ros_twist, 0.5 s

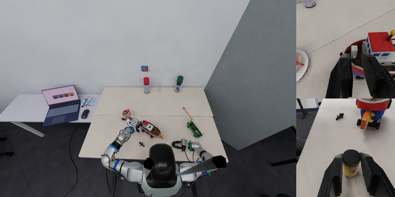R 216 -133 45, 16 95 -27, 99 -17 1, 25. L 363 143 141, 73 -48 -49, -56 -83 -2, 19. Camera -72 47 1008, 63 2 -78, 0 -100 -3

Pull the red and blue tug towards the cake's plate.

right_twist: {linear: {x: 0.000, y: 0.000, z: 0.000}, angular: {x: 0.00, y: 0.00, z: 0.00}}
right_gripper: {position: 0.000}
left_twist: {linear: {x: 0.002, y: 0.005, z: -0.016}, angular: {x: 0.01, y: 0.01, z: 0.01}}
left_gripper: {position: 0.018}
